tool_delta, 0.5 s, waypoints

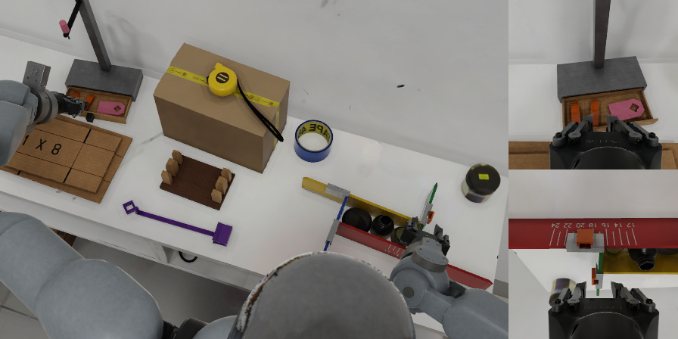R 362 1209 472, 28 71 65, -92 0 40, 40. L -412 1247 799, 20 81 55, 94 -1 -33, 22. Camera 1300, 0 90 44, 100 0 0

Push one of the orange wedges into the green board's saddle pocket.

R500500500500500500501 L503491510499498503499
